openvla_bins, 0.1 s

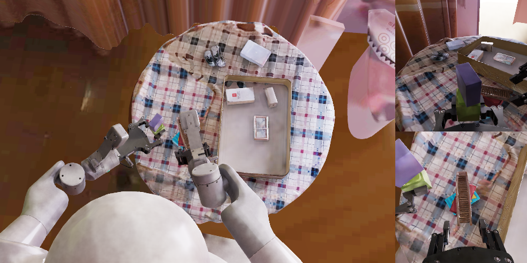R -19 46 1244, -18 -29 94, 95 -29 9, 47. L -113 -8 1247, 76 -50 41, 62 75 -23, 32. Camera 1295, 0 -29 -96

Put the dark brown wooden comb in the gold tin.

127 126 134 128 128 128 166 128 128 128 128 128 128 90
